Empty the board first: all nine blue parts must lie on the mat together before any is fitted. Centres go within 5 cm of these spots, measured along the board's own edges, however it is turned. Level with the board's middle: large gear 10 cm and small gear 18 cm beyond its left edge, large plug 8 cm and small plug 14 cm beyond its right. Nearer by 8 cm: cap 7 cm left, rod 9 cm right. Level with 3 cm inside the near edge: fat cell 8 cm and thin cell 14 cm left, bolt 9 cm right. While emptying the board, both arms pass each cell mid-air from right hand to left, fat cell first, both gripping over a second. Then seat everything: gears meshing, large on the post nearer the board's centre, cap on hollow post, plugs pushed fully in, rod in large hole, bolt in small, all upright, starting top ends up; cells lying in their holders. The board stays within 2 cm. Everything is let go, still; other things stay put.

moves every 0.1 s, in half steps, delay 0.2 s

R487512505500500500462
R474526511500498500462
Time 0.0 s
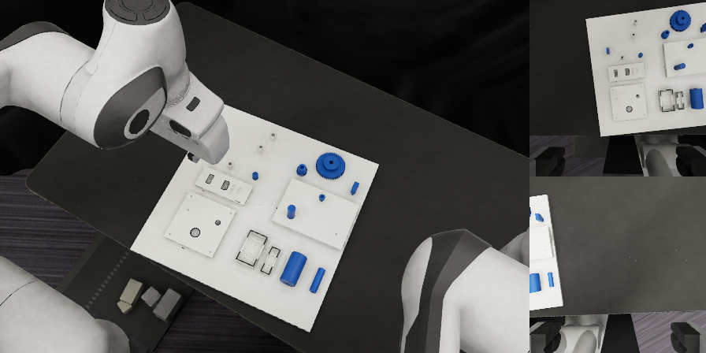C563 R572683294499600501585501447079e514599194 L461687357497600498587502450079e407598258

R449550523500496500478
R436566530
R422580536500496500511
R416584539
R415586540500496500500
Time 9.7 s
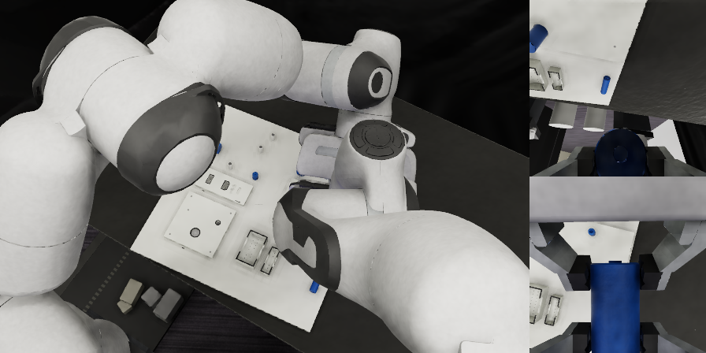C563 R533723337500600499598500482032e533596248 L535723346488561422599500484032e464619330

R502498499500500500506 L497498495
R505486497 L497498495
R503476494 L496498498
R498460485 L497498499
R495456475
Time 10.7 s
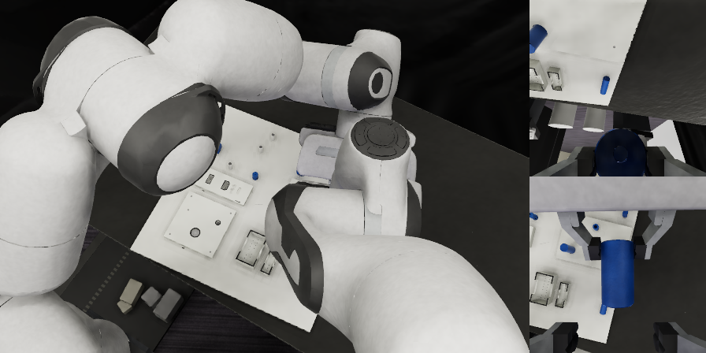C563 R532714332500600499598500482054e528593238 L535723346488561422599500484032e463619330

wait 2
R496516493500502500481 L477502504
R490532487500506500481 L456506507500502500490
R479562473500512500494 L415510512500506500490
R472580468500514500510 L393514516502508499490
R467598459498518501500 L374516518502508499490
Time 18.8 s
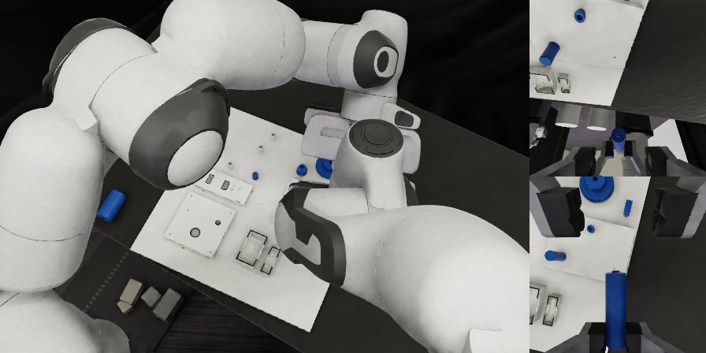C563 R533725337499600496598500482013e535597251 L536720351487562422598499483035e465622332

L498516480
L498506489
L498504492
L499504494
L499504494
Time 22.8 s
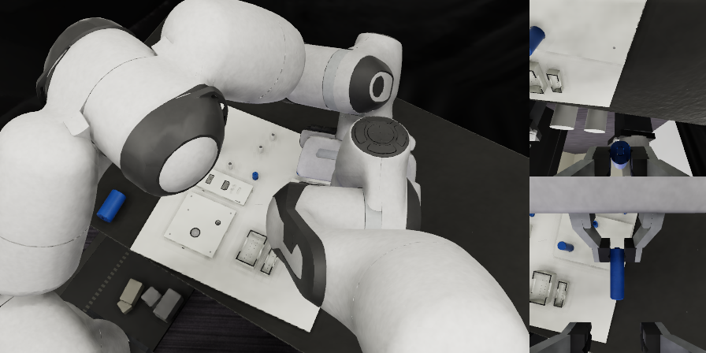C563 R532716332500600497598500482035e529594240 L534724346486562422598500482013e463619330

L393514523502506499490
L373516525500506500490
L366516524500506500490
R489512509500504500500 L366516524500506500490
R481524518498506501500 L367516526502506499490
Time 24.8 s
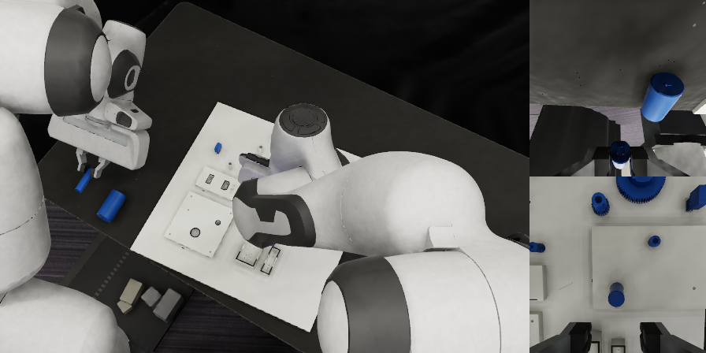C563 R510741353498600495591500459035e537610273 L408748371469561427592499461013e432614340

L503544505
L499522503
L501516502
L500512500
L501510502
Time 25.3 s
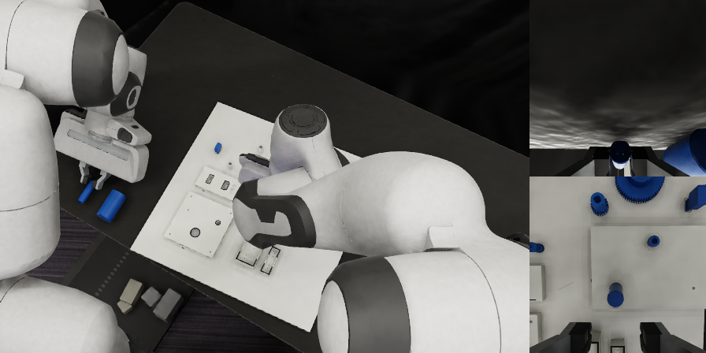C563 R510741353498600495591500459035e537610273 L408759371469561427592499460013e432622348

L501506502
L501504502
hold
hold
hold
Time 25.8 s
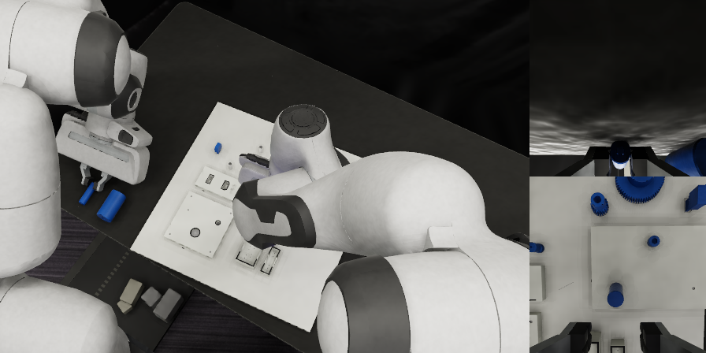C563 R510741353498600496591500459035e537611274 L408760371469561427592499460013e433623349

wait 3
R504512511
R508524521 L500502500
R509540523 L500502500500500500517
R506546518 L500502500500500500517
R501534506 L500500500500500500517
R498522504
R499512503 L500488500
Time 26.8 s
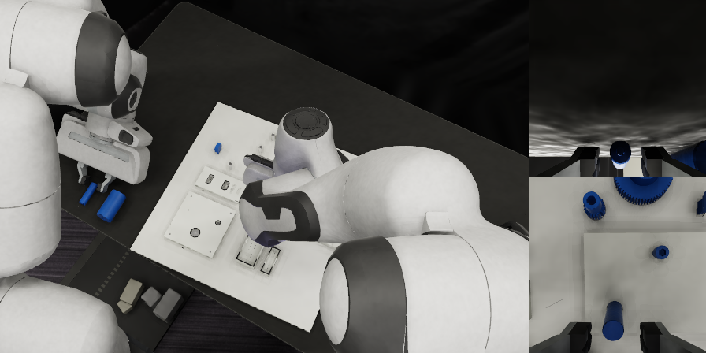C563 R512749356498600496591500459035e538616279 L408760371469561427592499460031e432623349

R499512503 L500478500
R499510503 L500454500
R499508503 L501440497
R499504503500498500465 L498442497
R501502502500498500465 L498454497
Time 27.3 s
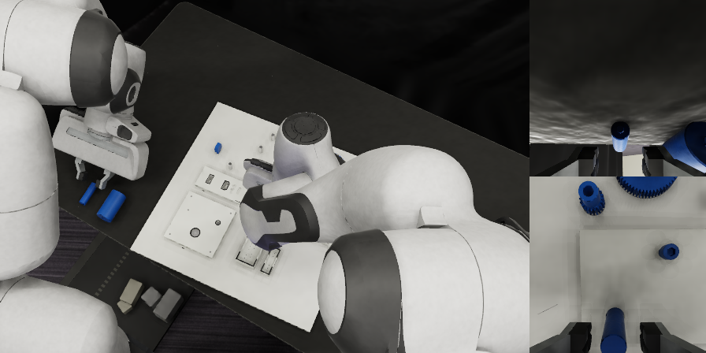C563 R512751356498600496591500459035e538617281 L408753371469561427592499461031e432620346

R501502502500500500480 L498480497
R500502500500500500486 L501492497
R498502501500500500486
R500502500500500500486
hold
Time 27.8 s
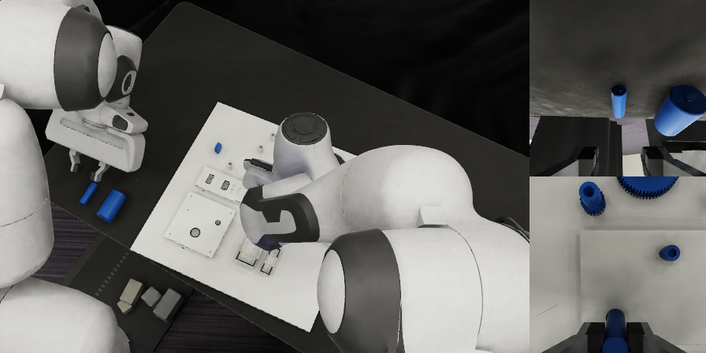C563 R512752356498600496592500460015e537617281 L408747371469561427592499461031e432615341

hold
R500492500 L516496500502502499500
R500484500 L536494502504500500500
R500464500 L576494504518500494500
R500448500 L601498504530500487500
R518440480 L621500501535500484500
R537442460 L626500498533498485500
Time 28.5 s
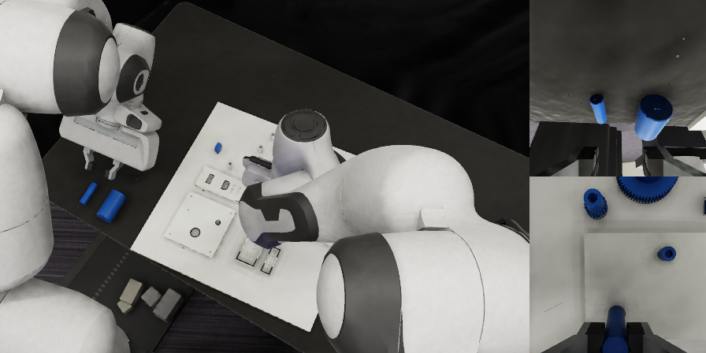C563 R512746357498600496591500459015e538614277 L421747373471571435592500460031e434612338

R567464429 L630504505531498486500
R582480413 L630504505531500486500
R586498406 L628500505531500486500
R585498407 L628500505530498485500
R585494411 L629500504530498485500
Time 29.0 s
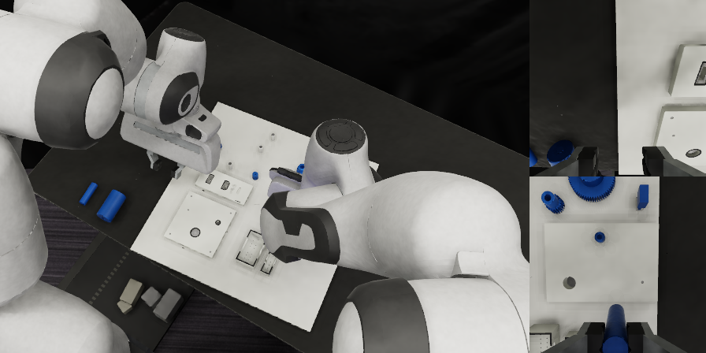C563 R528739340498600495591500459015e539604264 L455747374482589459591500460031e439606328

R584494410 L629502506533500485500
R579514417 L616504504533500485500
R571532424 L604504504531498486500
R543552454 L568510505518498492500
R520558479 L546512503508500498500
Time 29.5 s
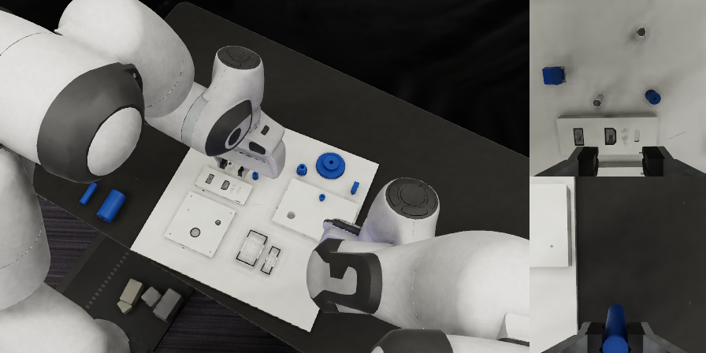C563 R549742319498600496591500459015e542600255 L486747376495599486592499460031e446606324

R500546500 L518508503
R501532502 L507502505
R504512502
R500510500
R498508501
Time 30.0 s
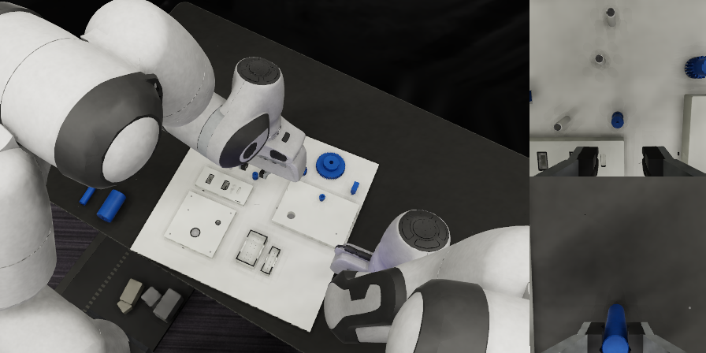C563 R552752316498600496591500460015e548604261 L492748376496599490592500460031e450607324

R501504502
hold
hold
hold
hold
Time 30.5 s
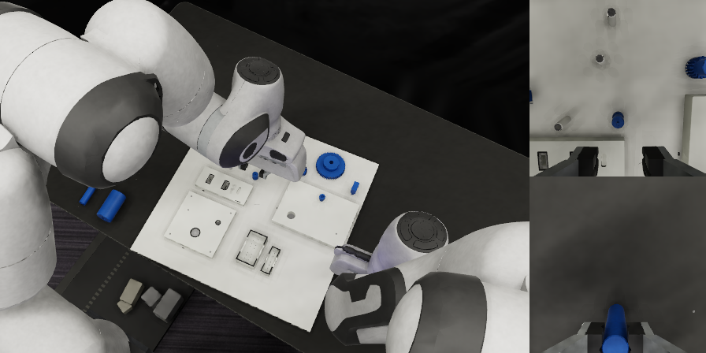C563 R552753316498600496591500460015e548605263 L492748376496599490592500460031e450608325

R501500497500500500517 L503512510
R501500497500500500517 L506526518
R501500497500500500517 L507542519
R500498500 L505548513
R499486503 L502536503
R500478500 L500524500
R499466498 L500514500
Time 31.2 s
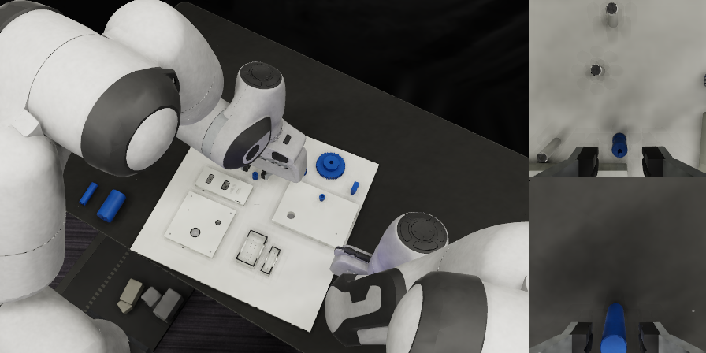C563 R552753316498600496591500460032e548604262 L493757379496599490592500460031e453612330

R500462496 L500512500
R499466498 L501510502
R499472498 L499508503
R498488497 L499504503498500501469
R498496497 L500504500498500501469
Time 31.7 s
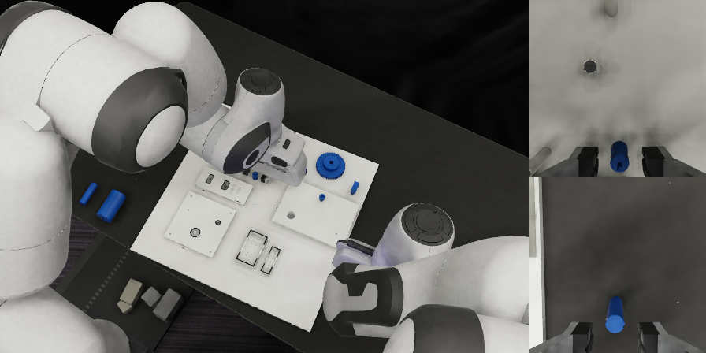C563 R552745317498600496591500460032e545601256 L493759379496599490592500460031e454614331

L500504500500500500484
L501504502500500500489
L500502500500500500489
L500502500500500500489
hold
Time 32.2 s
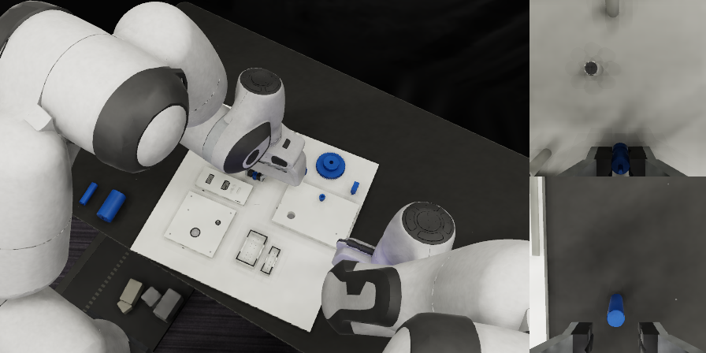C563 R552745316498600496591500460032e545600255 L492759379496599490592500460011e454614332

R492492514 L500490500
R484486528 L500478500
R468486560494500501500 L490452499
R457492581490500503500 L479432496
R445500604489500504500 L434438490
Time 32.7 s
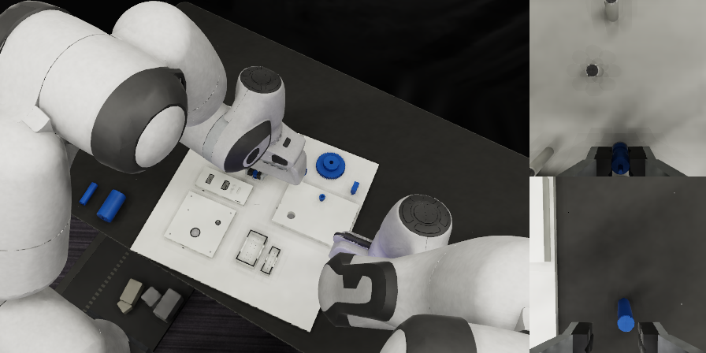C563 R549743320498600496592500460032e544601256 L493757379496599490592500460011e453613330

R444504611490502506500 L400456486
R442502612489502504500 L373484484
R442500612490500503500 L375494484
R447504600490500503500 L377498483
R454508589490502503500 L375496484
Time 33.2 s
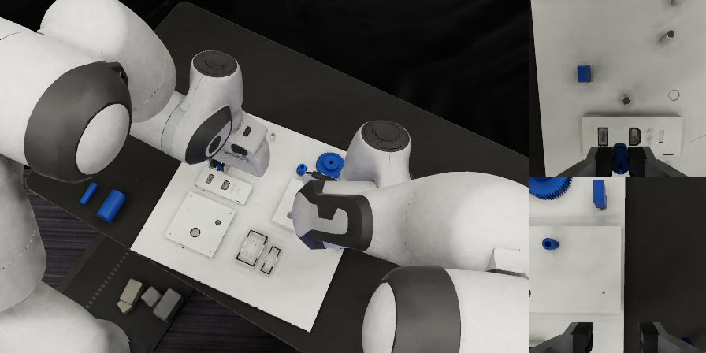C563 R533742349493599487592501460032e545610270 L468747377495599489592500460011e440603322

R473512562492502502500 L375494484
R483514542 L375496484
R495510515 L385514486
R500506504 L394528488
L435548491
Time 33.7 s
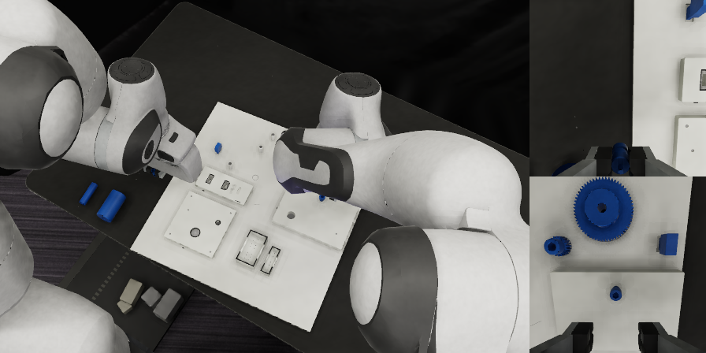C563 R526745363491598482591501459032e544618281 L437747373496599489592500461011e431601321

L468558497
L498548501
L504532502
L501514502
L500510500
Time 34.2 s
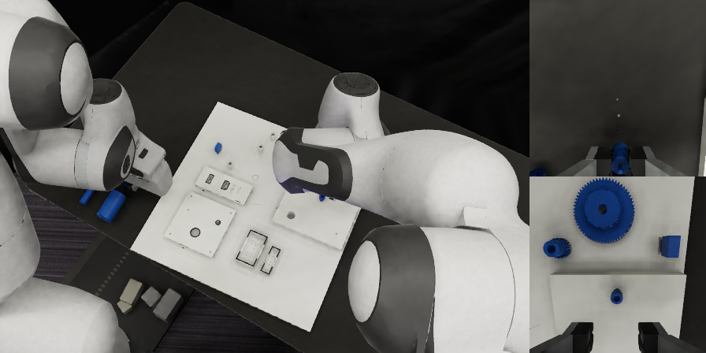C563 R526745363492598483591501459032e544619281 L427759372495599489592500460011e429606331

L500508500
L500506500
hold
hold
hold
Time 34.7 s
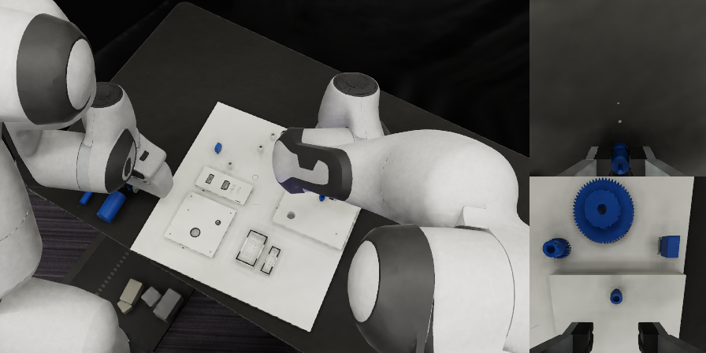C563 R526745363492598482591500459032e544620282 L427760372495599490592500460011e429608333

hold
R502512508 L502500499500500500517
R506526515 L502500499500500500517
R505542516 L502500499500500500517
R503548510 L500498500
R499536503 L500486500
R498522501 L500476500
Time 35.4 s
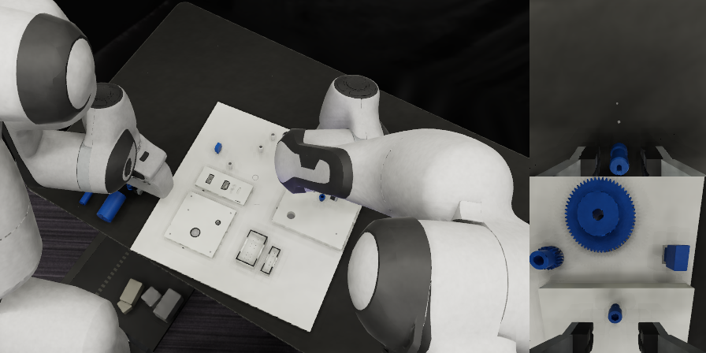C563 R527752365492598482591500459032e545623285 L428761372496599490592500460029e429607332

R498512501 L499456498
R498510501 L499442498
R500510500 L499446498
R500508500 L500456496
R500504500502500499469 L499482494
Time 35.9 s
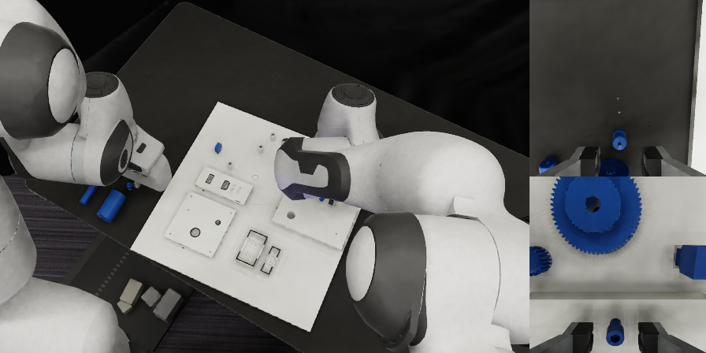C563 R527755365492598482591500459032e545626287 L428750373496599490592500460029e428602325

R498504501502500499469 L498494497
R498502501502500499483
R500502500500500500489
R500502500500500500489
R500502500500500500489
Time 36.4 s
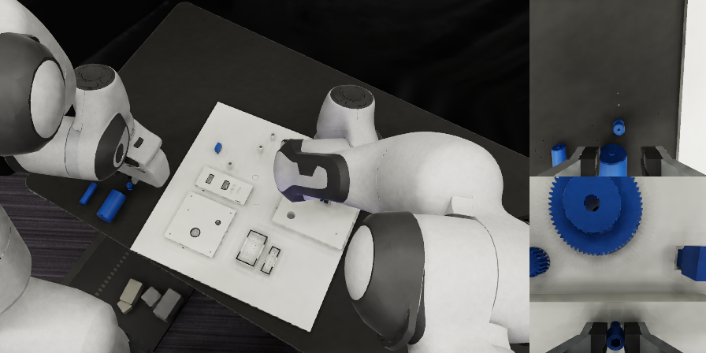C563 R527755365492598483591500459012e545626287 L428748372496599490592500460029e427600320

R500494500 L520496502500500500523
R500484500 L541490504500500500523
R500464500 L586490508502500499514
R499448498 L610492510
R502432480 L629498511503500498500
R506426459 L633502513
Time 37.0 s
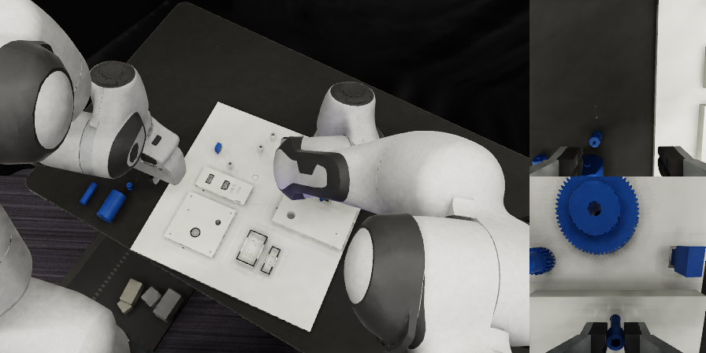C563 R527750365493598483591499459012e544622283 L442747374496600491592500460052e432600319

R518446416 L634502515503500498500
R526470385 L634500515503498498500
R530496365 L634500515
R529498370 L634500515502500499500
R526494374 L635500517503500498500
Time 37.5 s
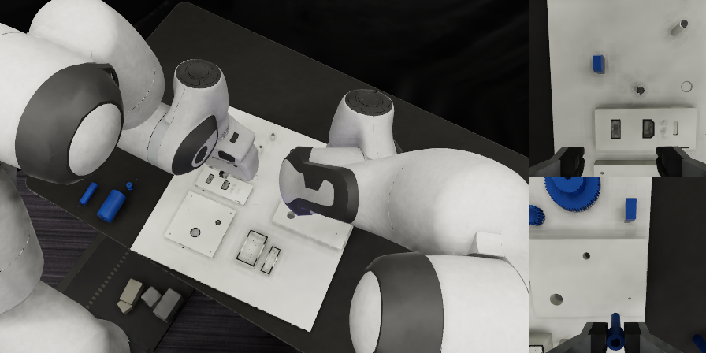C563 R532740347493598482591499459012e543609270 L473747376497600494592500460051e442603321

R527496376 L635500517
R528498373 L634502515503500498500
R529498375 L635500517
R524522386 L625500516503500498500
R522546399 L612500514
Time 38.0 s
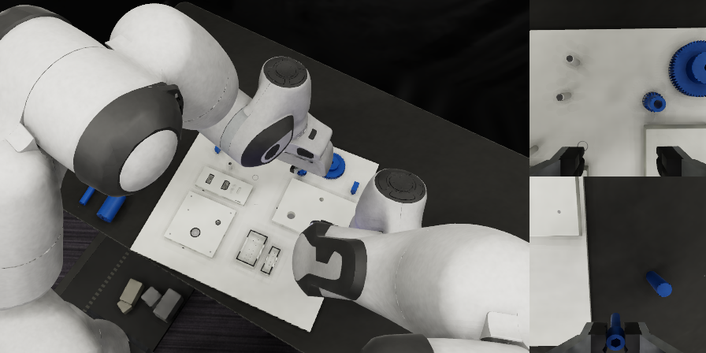C563 R540740311493598482591499459012e540599254 L512747380500600498591499459051e456611324

R513570439 L579500512
R511572475 L553500508501498502500
R504554502 L520498507
R500538504 L506498503
R499516503
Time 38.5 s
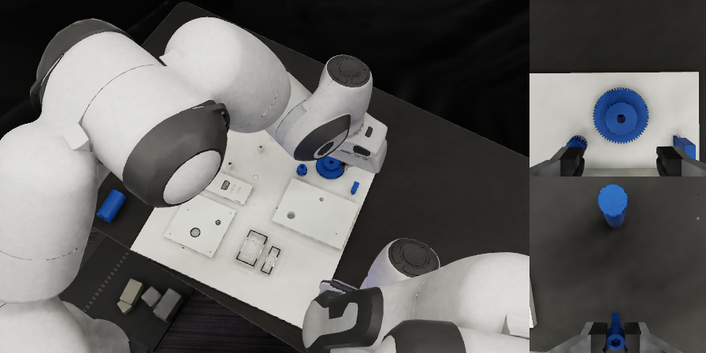C563 R543754297492598483591500459012e543600256 L531747382500600499592500460051e465617326

R498512501
R501510502
R504508502
R501502502
hold
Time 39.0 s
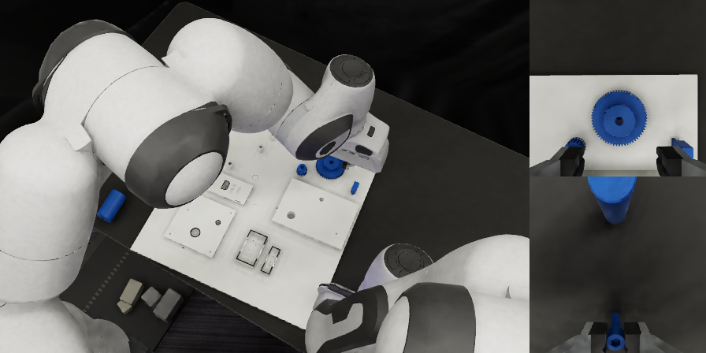C563 R543757297492598483591500459012e546604261 L531747383500600499592500460051e466618326

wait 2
R500500500500500500517 L503512510
R500500500500500500517 L507524519
R500500500500500500517 L509538523
R500498500 L507544517
R500488500 L504532507
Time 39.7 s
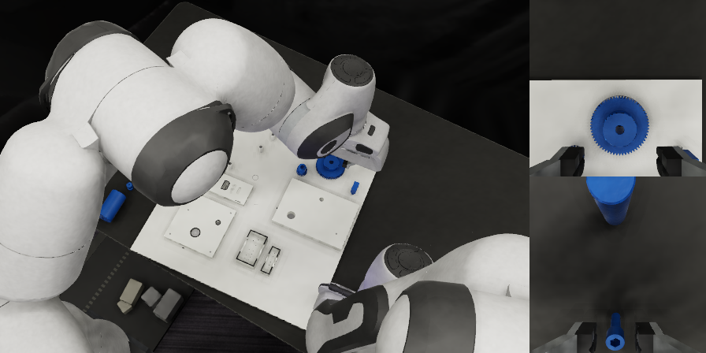C563 R543757297492598483591500459029e546603261 L532751385500600499592500460051e467620328

R500478500 L501522502
R500464500 L501512502
R501458497 L501510502
R499462498 L501510502
R500470496 L501506502
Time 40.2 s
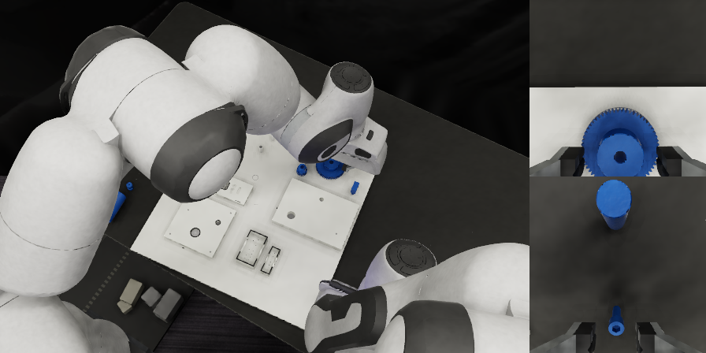C563 R543752298493598483591500459028e544601256 L532756386500600499592500460051e469625331

R498486497 L500504500502502499460
R501496497 L501502502502502499460
L500502500500500500463
L498502501500500500468
L498502501500500500468
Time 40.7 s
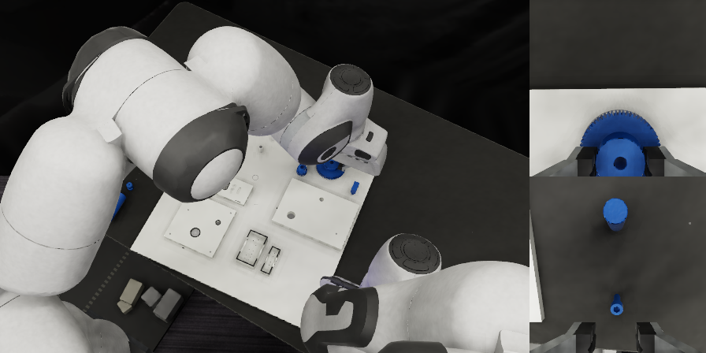C563 R543748297493598483591500459028e540598251 L532757386500600500592500460032e470625331

L500502500500500500468
R500484512 L500490500
R498470524 L500478500
R499466565503500498500 L487450501
R499476598507500496500 L474426499
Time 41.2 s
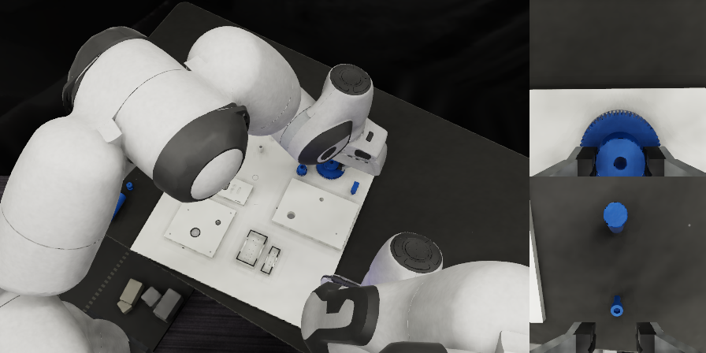C563 R543745300492598483591500459028e541598252 L533756386500600500592500460032e468623330

R499496626509502495500 L424436500
R499504630507502496500 L386458503
R499504634507500496500 L358488506
R498500633507500496500 L363494508
R499500634508502493500 L369496502
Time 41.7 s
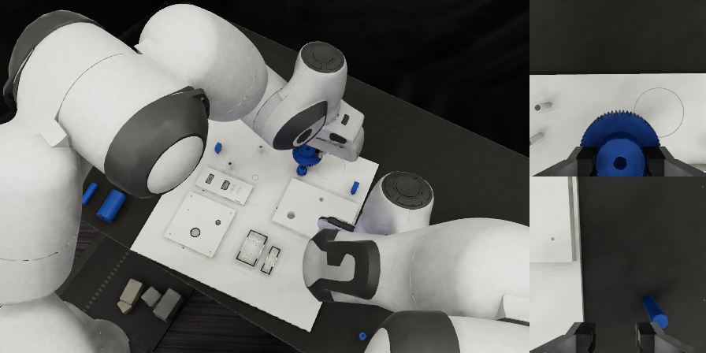C563 R543743330495600491591501459028e543603260 L511744388500600499592500460032e457613326

R501502633508502493500 L369496502
R500504623509502495500 L367496506
R501508613509502495500 L367496506
R501516573 L367496506
R500522544 L367496506
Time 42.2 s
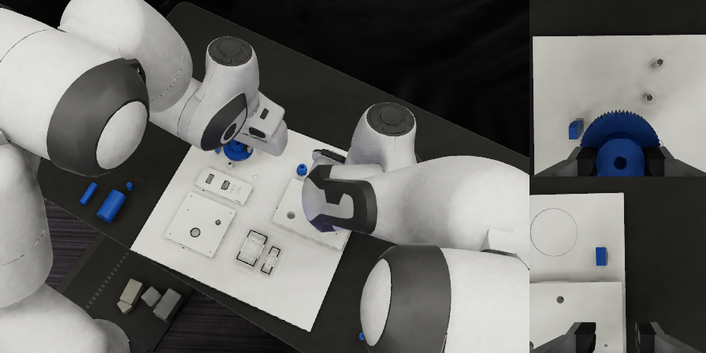C563 R542743362499600500591501458028e546613275 L477745390500600499592500460032e443606325

R502514515 L368494507
R504502507 L370496506
L370504506
R497496499 L371512505
L408538505
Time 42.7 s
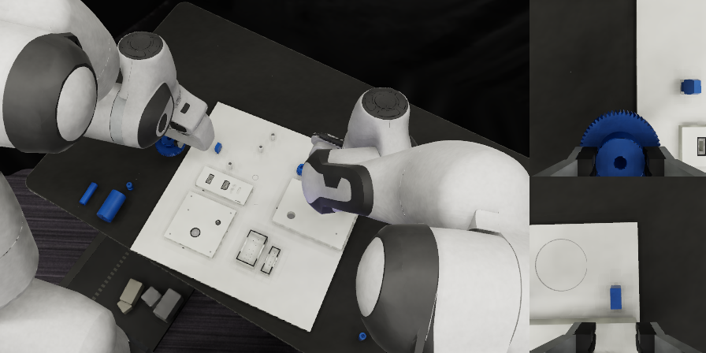C563 R543747368500600500590500457028e546618280 L442745392500600499592500460032e432604327

L446560503
L490562503
L501544506
L503516505
L501510502
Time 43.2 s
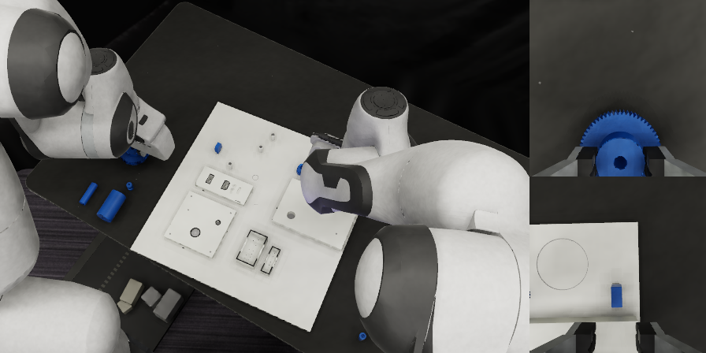C563 R542746368500600500590500457028e546618280 L428757392500600499592500460032e427609335

L502508499
L501508502
hold
hold
hold
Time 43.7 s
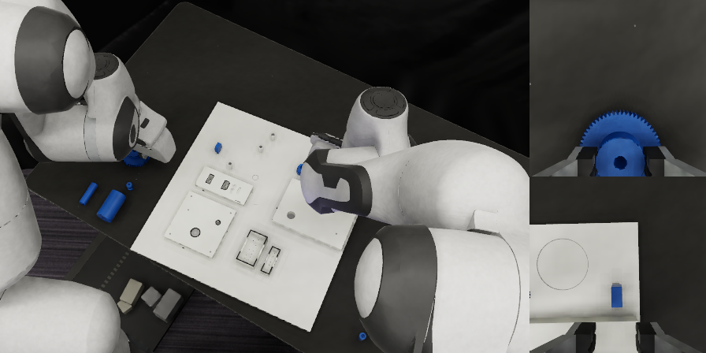C563 R542746368500600500590500457028e546618280 L428758392500600500592500460032e427611337

hold
R506512510500498500500 L501500502500500500516
R510522522500496500500 L500500500500500500516
R511538523 L502498499500500500516
R508544518500496500500
R502536508 L500486500
